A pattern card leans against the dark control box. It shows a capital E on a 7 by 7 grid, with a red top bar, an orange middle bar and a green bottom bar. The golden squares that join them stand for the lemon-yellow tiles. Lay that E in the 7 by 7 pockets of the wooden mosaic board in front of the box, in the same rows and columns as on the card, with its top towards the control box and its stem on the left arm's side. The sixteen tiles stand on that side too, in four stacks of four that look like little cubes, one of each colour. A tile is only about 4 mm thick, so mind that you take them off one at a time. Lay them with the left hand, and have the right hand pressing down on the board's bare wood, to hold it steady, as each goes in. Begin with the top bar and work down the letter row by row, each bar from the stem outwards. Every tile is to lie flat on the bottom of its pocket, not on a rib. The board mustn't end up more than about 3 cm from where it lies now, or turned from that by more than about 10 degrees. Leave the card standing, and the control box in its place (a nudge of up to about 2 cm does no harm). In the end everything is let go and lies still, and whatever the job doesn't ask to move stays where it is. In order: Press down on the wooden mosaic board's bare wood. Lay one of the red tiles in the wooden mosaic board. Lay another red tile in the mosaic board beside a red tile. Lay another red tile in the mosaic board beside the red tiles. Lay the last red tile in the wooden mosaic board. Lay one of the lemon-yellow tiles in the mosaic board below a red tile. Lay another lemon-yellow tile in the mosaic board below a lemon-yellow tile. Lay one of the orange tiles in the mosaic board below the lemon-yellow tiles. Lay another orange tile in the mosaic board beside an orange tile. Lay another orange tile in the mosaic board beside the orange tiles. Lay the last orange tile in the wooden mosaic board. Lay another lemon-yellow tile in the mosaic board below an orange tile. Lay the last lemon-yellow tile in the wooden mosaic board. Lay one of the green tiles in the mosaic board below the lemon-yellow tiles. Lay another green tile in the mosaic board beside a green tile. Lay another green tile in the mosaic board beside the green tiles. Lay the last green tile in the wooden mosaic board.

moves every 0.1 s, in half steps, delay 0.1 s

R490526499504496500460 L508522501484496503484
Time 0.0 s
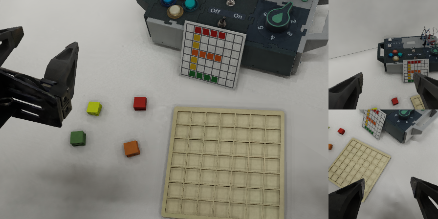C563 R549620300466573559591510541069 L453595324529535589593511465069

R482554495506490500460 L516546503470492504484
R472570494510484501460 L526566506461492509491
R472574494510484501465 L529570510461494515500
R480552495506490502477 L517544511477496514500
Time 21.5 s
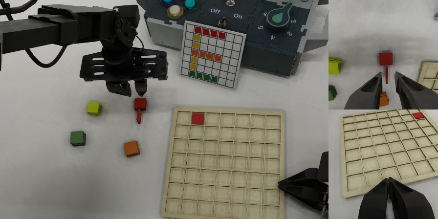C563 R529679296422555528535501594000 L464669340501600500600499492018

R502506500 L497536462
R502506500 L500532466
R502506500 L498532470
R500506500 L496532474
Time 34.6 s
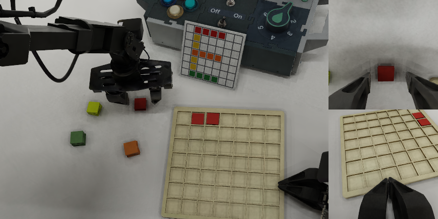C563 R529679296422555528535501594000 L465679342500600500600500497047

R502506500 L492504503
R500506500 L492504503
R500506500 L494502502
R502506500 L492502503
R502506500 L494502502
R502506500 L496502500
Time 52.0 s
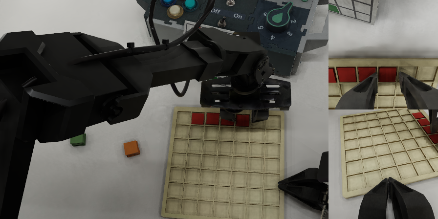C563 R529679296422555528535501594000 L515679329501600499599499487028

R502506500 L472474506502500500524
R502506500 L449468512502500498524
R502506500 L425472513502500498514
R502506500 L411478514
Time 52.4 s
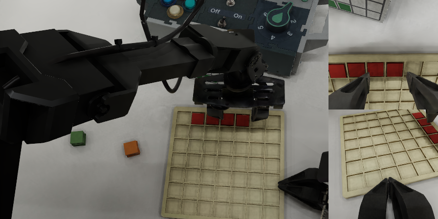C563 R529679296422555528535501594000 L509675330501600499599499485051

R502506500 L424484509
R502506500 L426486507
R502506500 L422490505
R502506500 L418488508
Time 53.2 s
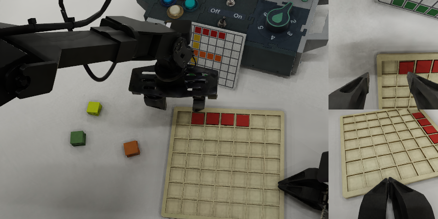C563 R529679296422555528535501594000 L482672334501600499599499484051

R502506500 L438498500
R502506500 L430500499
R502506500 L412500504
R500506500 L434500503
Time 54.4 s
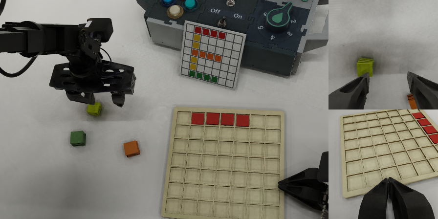C563 R529679296422555528535501594000 L447673340501600500599499484051

R502506500 L462510495
R502506500 L467510492
R500506500 L473512490496500500500
R502506500 L479512487
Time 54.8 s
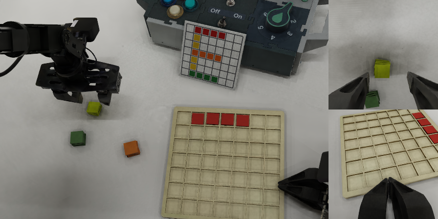C563 R529679296422555528535501594000 L441673341501600501599499483051

R502506500 L487516489
R502506500 L493520492
R502506500 L496524494
R502506500 L496522498
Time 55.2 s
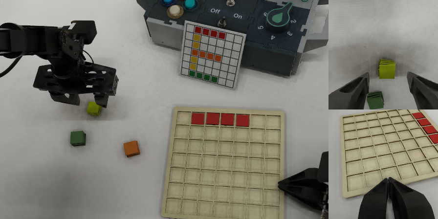C563 R529679296422555528535501594000 L440675340501600500599499483051

R502506500 L496516498
R502506500 L496508498
R500506500 L496504498
R502506500 L496504498
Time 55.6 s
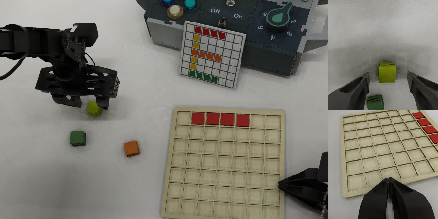C563 R529679296422555528535501594000 L440677340501600499599499483051

R502506500 L496504498
R502506500 L496504498
R502506500 L496504498
R500506500 L498504498
R502506500
R502506500
R502506500
R500506500 L500500498500500500463
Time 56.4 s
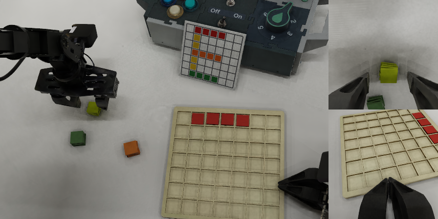C563 R529679296422555528535501594000 L440677340501600499599499484051

R502506500 L500500498500500500463
R502506500 L500500498500500500476
R502506500 L500500498500500500493
R502506500 L500500498500500500493
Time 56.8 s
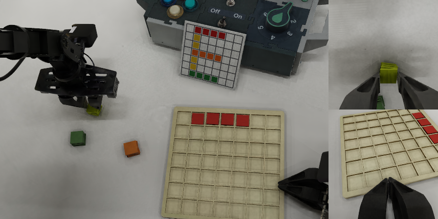C563 R529679296422555528535501594000 L440677341501600500599499484022

R502506500 L500500498500500500493
R502506500 L500492498
R502506500 L500482498
R502506500 L500448498
R500506500 L500416500
R500506500 L500434500
R502506500 L500466502
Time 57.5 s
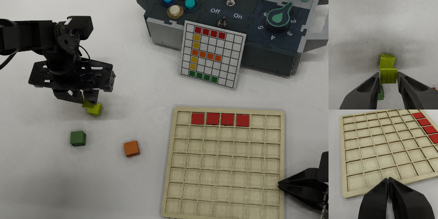C563 R529679296422555528535501594000 L440668340501600499599499484022

R502506500 L500488504
R502506500 L500492506
R502506500 L500492506
R500506500 L500494506
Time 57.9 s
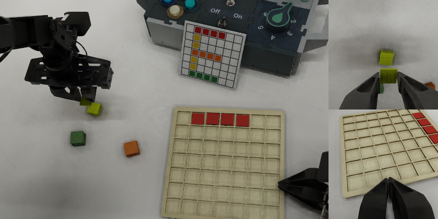C563 R529679296422555528535501594000 L440667339501600499599499484022

R500506500 L500494506
R502506500 L500496506
R502506500
R502506500
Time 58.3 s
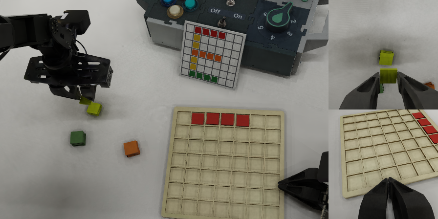C563 R529679296422555528535501594000 L440666340501600499599499484022

R502506500
R502506500
R502506500
R500506500 L526500492
R500506500 L553500484
R502506500 L576504475500500500490
R500506500 L586510468
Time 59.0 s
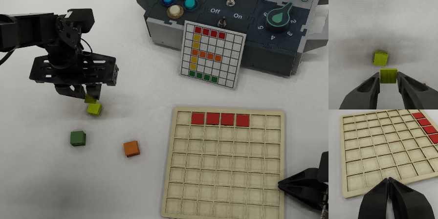C563 R529679296422555528535501594000 L447666339501600501599499486022

R500506500 L572512467
R502506500 L570514467
R502506500 L572518463
R502506500 L577524461
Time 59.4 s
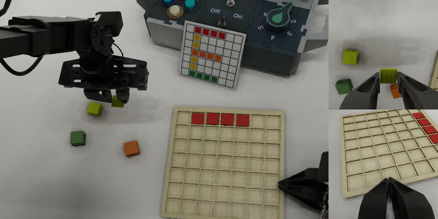C563 R529679296422555528535501594000 L460666336502600502599498487022

R500506500 L579528458494502502490
R502506500 L579528460
R502506500 L580526464
R500506500 L580526468
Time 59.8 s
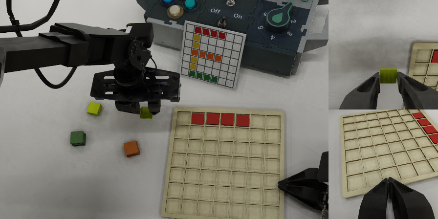C563 R529679296422555528535501594000 L473670330501600500599499487022

R502506500 L576526471
R502506500 L566526473
R502506500 L543518481
R502506500 L535518484
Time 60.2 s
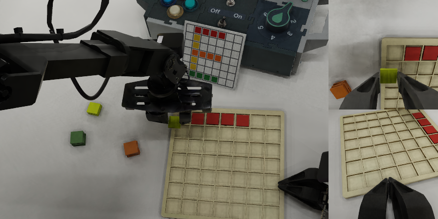C563 R529679296422555528535501594000 L485673326501600499599498487022

R500506500 L533518486
R500506500 L535520484
R502506500 L529518484498502502490
R502506500 L523516486
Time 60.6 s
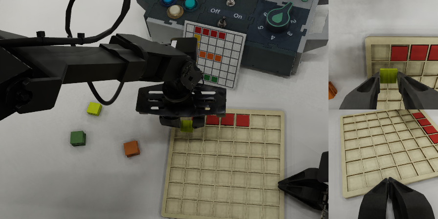C563 R529679296422555528535501594000 L490675325501600499599499487022

R502506500 L519514487
R502506500 L513516489
R502506500 L510520493
R502506500 L506522498
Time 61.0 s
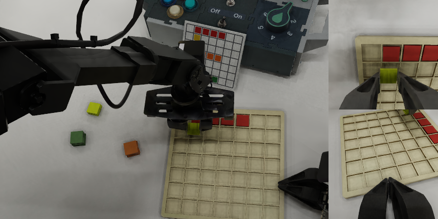C563 R529679296422555528535501594000 L492676325501600499599499487022

R502506500 L506520498
R502506500 L504514496
R500506500 L504510494
R502506500 L501508492
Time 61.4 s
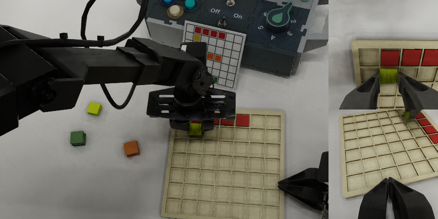C563 R529679296422555528535501594000 L492678325501600499599499487022

R502506500 L502508494
R502506500 L501508492
R500506500 L501508492
R500506500 L502504494
R502506500 L502502496
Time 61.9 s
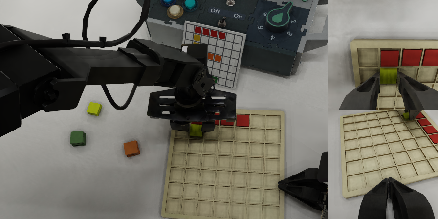C563 R529679296422555528535501594000 L492679325501600499599499487022

R502506500
R502506500
R502506500
R500506500
R500506500 L498500500500498500514
R500506500 L498500500500498500506
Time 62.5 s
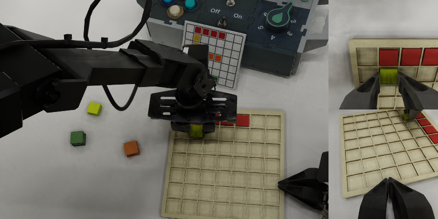C563 R529679296422555528535501594000 L493679324501600499599499487025

R500506500
R502506500
R502506500
R500506500
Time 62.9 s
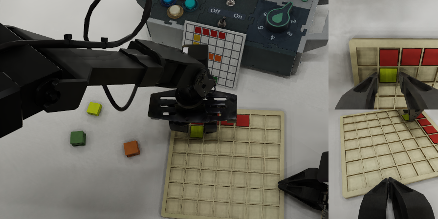C563 R529679296422555528535501594000 L493679324501600499599499487028

R500506500
R502506500 L500490498
R502506500 L500480498
R502506500 L474470508500504500520
R500506500 L447466516502506498520
R500506500 L423470523502506498512
R502506500 L414476526
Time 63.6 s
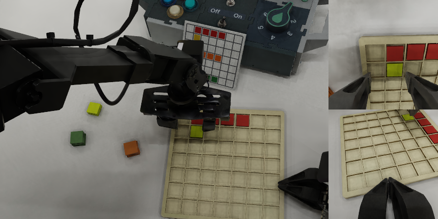C563 R529679296422555528535501594000 L486674326501600499599499483047

R502506500 L423484521500502500500
R502506500 L425488519
R502506500 L421490519500504500500
R500506500 L417490524
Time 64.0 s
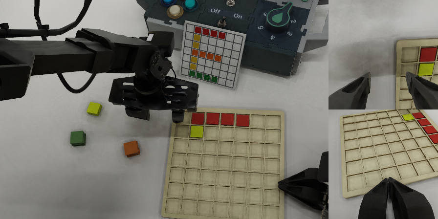C563 R529679296422555528535501594000 L473672330501600499598499480047

R502506500 L413494524500502500500
R502506500 L415498522500502500500
R502506500 L415500520500504500500
R500506500 L415502522
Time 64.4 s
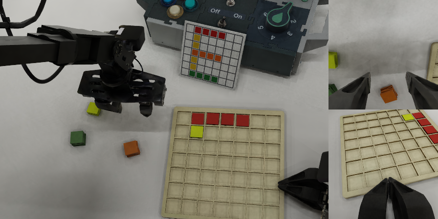C563 R529679296422555528535501594000 L459672334500600499597500477047

R500506500 L419504522500502498500
R502506500 L427506517500502498500
R502506500 L455506509
R500506500 L462512505498502500500
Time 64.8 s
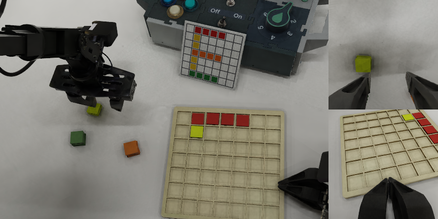C563 R529679296422555528535501594000 L447672338501600500597499476047

R502506500 L466516504
R502506500 L462514507
R500506500 L464512508500500500500
R502506500 L471510510
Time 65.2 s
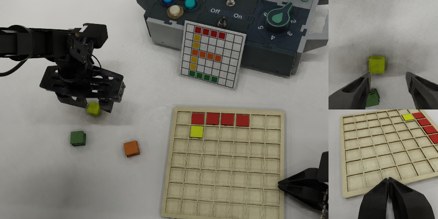C563 R529679296422555528535501594000 L442674338501600499597499474047

R502506500 L478508507
R502506500 L487510509
R502506500 L493514511
R500506500 L495516512
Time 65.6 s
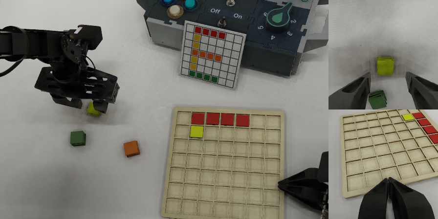C563 R529679296422555528535501594000 L441676339500600499596499474047

R502506500 L495516512
R500506500 L495510510
R500506500 L495504508
R502506500 L495502508
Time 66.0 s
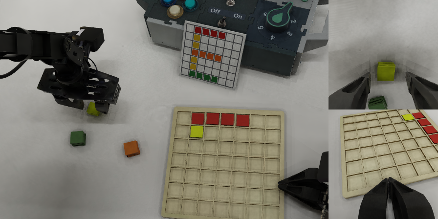C563 R529679296422555528535501594000 L441678339500600499596499474047

R502506500 L494502506
R502506500 L494500506
R500506500 L495500508
R502506500 L496500504
R502506500
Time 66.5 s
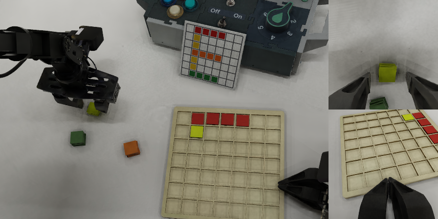C563 R529679296422555528535501594000 L440678340501600499597499474047

R502506500
R502506500
R500506500 L498500502500502500467
R500506500 L500500500500502500467
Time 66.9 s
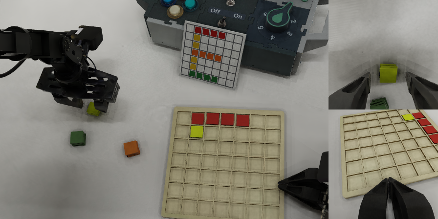C563 R529679296422555528535501594000 L440678340501600499596499473036

R500506500 L500500500500500500479
R502506500 L500500498500500500492
R502506500 L500500498500500500492
R502506500 L500500498500500500492
R502506500 L500490500
R500506500 L500482500
R502506500 L500448500
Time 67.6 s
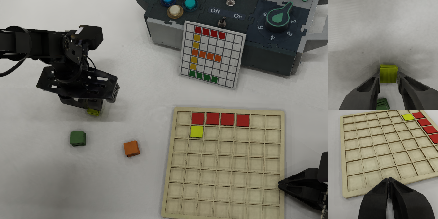C563 R529679296422555528535501594000 L440678340501600499596499473022

R500506500 L500416502
R502506500 L500432502
R502506500 L500464504
R500506500 L500486504
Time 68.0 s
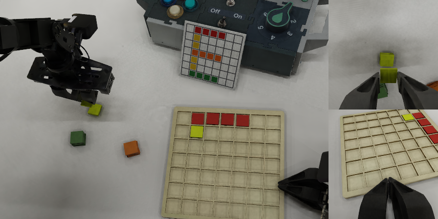C563 R529679296422555528535501594000 L440668340501600499596499473022

R502506500 L500492504
R500506500 L500492506
R500506500 L500492506
R502506500 L500494504
R502506500 L500494502
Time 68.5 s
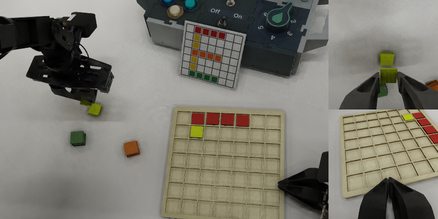C563 R529679296422555528535501594000 L440668340501600499596499473022

R500506500
R500506500
R502506500
R502506500
R502506500 L525500488500498500490
R502506500 L551500476500494500490
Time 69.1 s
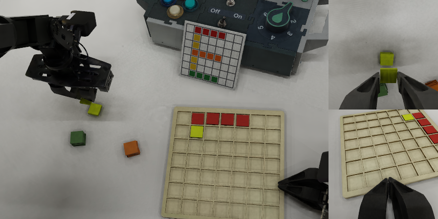C563 R529679296422555528535501594000 L440667340501600500597499475022

R500506500 L574504465
R502506500 L583510454498498500490
R502506500 L571512457
R502506500 L569512457496498500490
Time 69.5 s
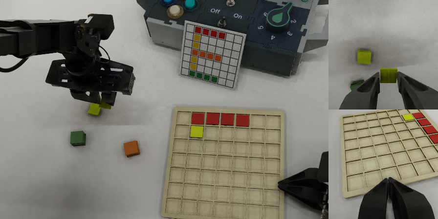C563 R529679296422555528535501594000 L453667336501600501598499479022

R502506500 L571514455
R502506500 L577518451498498502490
R502506500 L551516460
R502506500 L549520459
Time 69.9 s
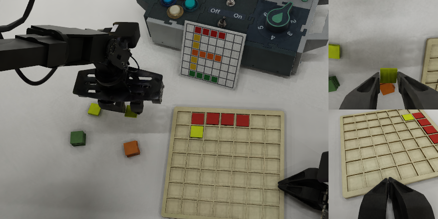C563 R529679296422555528535501594000 L466668331502600501598499481022

R502506500 L553524458494498502490
R502506500 L571528451
R500506500 L551522460
R500506500 L552522464498500500490
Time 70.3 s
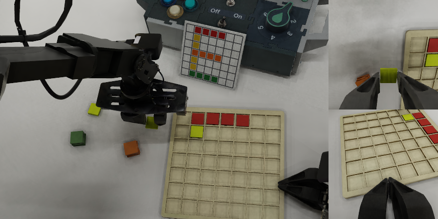C563 R529679296422555528535501594000 L475670324501600500598499482022

R502506500 L556522468498496500490
R502506500 L564524466
R502506500 L546518473
R502506500 L535518478498500502490
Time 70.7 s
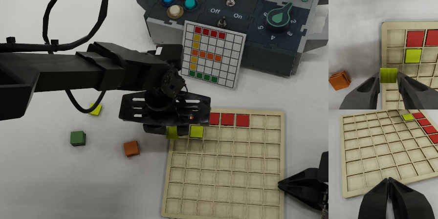C563 R529679296422555528535501594000 L484673320502600500599498484022

R502506500 L531518480
R500506500 L533520478500498502490
R500506500 L529518478
R502506500 L523516482
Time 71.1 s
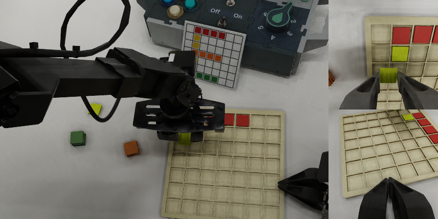C563 R529679296422555528535501594000 L489675318501600500599499487022

R502506500 L519514485
R502506500 L513518491
R502506500 L510522493
R500506500 L506524496
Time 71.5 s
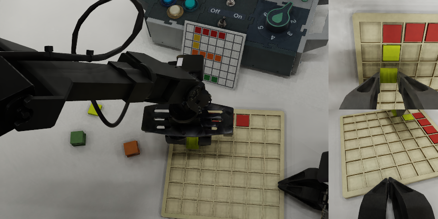C563 R529679296422555528535501594000 L491676318501600500599499487022

R500506500 L506520496
R502506500 L504514494
R502506500 L502510494
R500506500 L501508492
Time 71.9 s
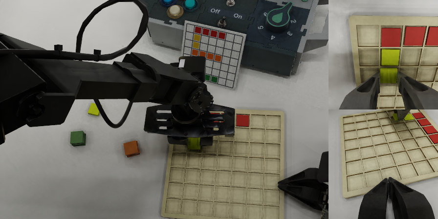C563 R529679296422555528535501594000 L491678318501600500599499487022

R500506500 L501508492
R502506500 L501506492
R502506500 L502504496
R500506500
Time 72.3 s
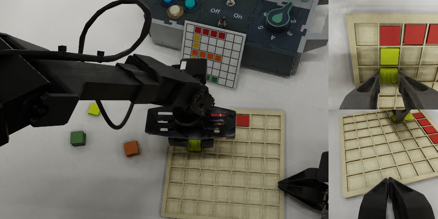C563 R529679296422555528535501594000 L492679317501600500599499486022

R502506500
R502506500
R502506500
R502506500 L500500500500498500514
R502506500 L500500500500498498506
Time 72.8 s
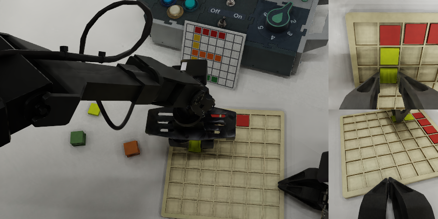C563 R529679296422555528535501594000 L491679317500600499599499487025

R502506500
R500506500
R502506500
R502506500
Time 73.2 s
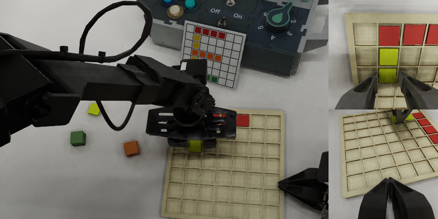C563 R529679296422555528535501594000 L492679317501600500599499487028

R502506500
R500506500 L498490498
R500506500 L498478500
R502506500 L472468498500490500524
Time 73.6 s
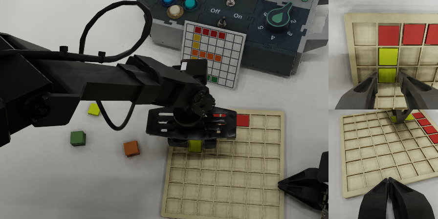C563 R529679296422555528535501594000 L492678317501600499599499487028

R502506500 L446460498500480500524
R502506500 L422468499500474500514
R502506500 L414476498500474502500
R502506500 L428486497498478502500
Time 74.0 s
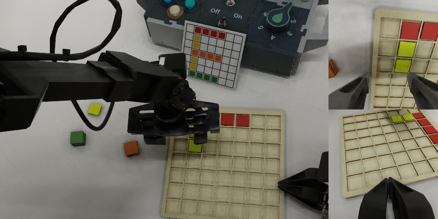C563 R529679296422555528535501594000 L481672317501600500600499498051

R502506500 L427496495498480500500
R500506500 L425502495500480500500
R500506500 L428502497500480500500
R502506500 L440508496500482500500
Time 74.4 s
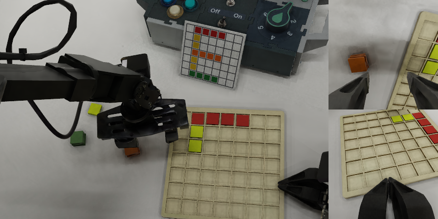C563 R529679296422555528535501594000 L469672317501600500599499510051

R502506500 L451514493500486500500
R502506500 L462514495500488500500
R502506500 L468512494498490500500
R502506500 L474510494498490500500
